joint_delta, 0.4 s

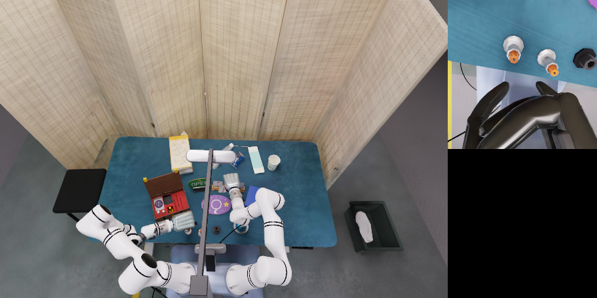R joints 87 -86 2 -97 3 72 -40, 481 -71 129, 3 46 -89, 98 16 11, 1, tips -18 106 103, -40 111 133, -43 79 93, -54 79 74, -68 84 61. L joints -49 -65 13 -111 102 55 47, 268 132 128, -13 -11 -99, 25 -97 7, 31, tips 31 94 119, 53 122 135, 49 78 87, 63 78 74, 72 83 55. Camera -123 -33 1402, 56 -2 -83, 0 -100 2

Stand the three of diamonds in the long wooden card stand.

R537418510632610527433499t500500500i500500500m500500500r500500500 L569438460453332472675507t500500500i500499500
